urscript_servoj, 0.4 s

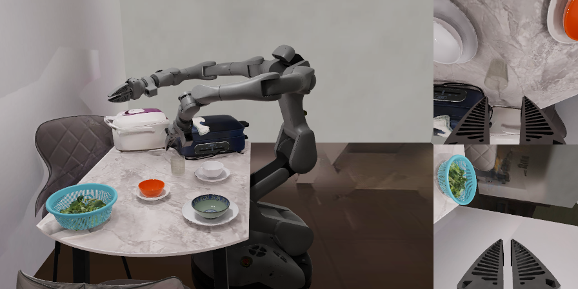R joints 9 -54 -80 -91 -16 -4 9, 829 -80 409, 85 51 -12, 2 21 98, 16. L joints -29 44 107 -90 116 -28 45, 564 -12 166, 6 -64 -77, 99 12 -3, 69. Camera 964 1688 810, -32 -88 -34, -94 34 0
servoj([0.1552, -0.9385, -1.3908, -1.5822, -0.2851, -0.0613, 0.1612]) # right
rq_move(222) # right
servoj([-0.4982, 0.7673, 1.8706, -1.5621, 2.0235, -0.4895, 0.7895]) # left
rq_move(108) # left

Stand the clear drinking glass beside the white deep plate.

rq_move(220) # right
servoj([-0.5012, 0.7688, 1.8685, -1.5675, 2.0166, -0.4974, 0.7869]) # left
rq_move(105) # left
